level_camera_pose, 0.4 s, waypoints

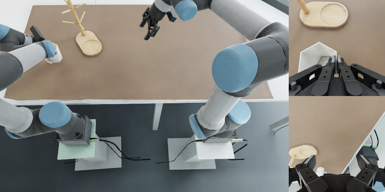R -7 751 707, -50 85 -16, 24 -4 -97, 85. L -522 889 689, 36 88 31, 61 3 -80, 3. Camera 1035, 0 91 42, 100 0 0
R498688427450585484524496403085 L369722422536588531561503420003

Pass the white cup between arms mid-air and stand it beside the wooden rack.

L347727405535586537569503428000
